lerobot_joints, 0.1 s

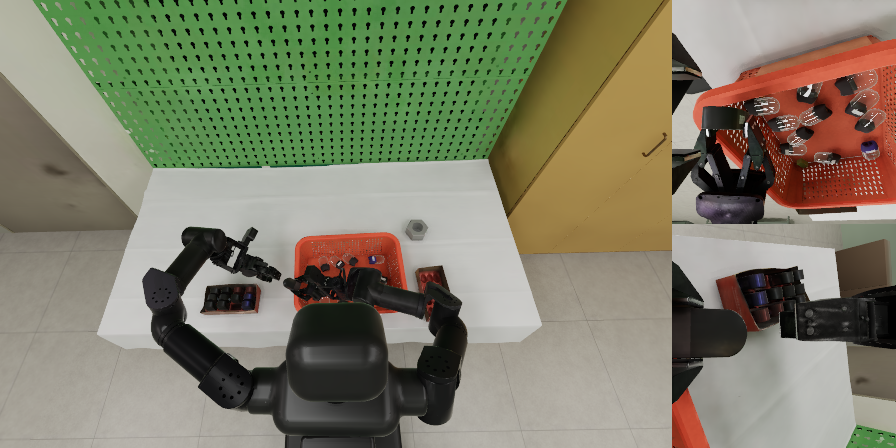R joints -49 -26 81 -103 -54 28 -1, 395 168 167, 24 83 -50, 96 -29 -2, 36. L joints -90 57 -104 -74 109 76 -32, 409 245 219, -17 -72 -67, -15 -65 74, 53. Camera -89 -21 1403, 53 3 -85, 1 -100 -2
{"right_j1.pos": -49.2, "right_j2.pos": -25.6, "right_j3.pos": 80.5, "right_j4.pos": -102.9, "right_j5.pos": -54.0, "right_j6.pos": 27.7, "right_j7.pos": -1.2, "right_grip.pos": 34, "left_j1.pos": -90.2, "left_j2.pos": 57.0, "left_j3.pos": -104.0, "left_j4.pos": -74.4, "left_j5.pos": 108.9, "left_j6.pos": 76.4, "left_j7.pos": -32.0, "left_grip.pos": 51}

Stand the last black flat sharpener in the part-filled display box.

{"right_j1.pos": -49.0, "right_j2.pos": -25.4, "right_j3.pos": 81.2, "right_j4.pos": -101.6, "right_j5.pos": -52.1, "right_j6.pos": 25.2, "right_j7.pos": 0.9, "right_grip.pos": 0, "left_j1.pos": -90.0, "left_j2.pos": 56.5, "left_j3.pos": -106.3, "left_j4.pos": -75.7, "left_j5.pos": 112.2, "left_j6.pos": 73.6, "left_j7.pos": -29.6, "left_grip.pos": 52}
